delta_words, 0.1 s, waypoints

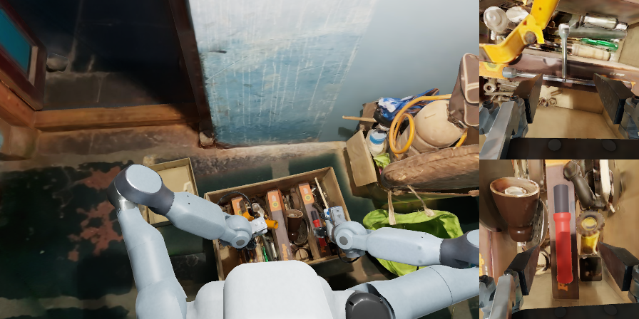R 315 1312 210, -4 97 24, 97 -1 22, 66. L 23 1320 176, 15 99 7, 38 1 -92, 55. Camera 1537, -1 93 36, 100 1 0

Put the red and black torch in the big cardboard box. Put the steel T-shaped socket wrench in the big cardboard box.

R left 6 up 60 near 5 tipaway 1 cw 1 open 5 L left 3 up 60 tipaway 1 cw 1 tipright 1 open 5
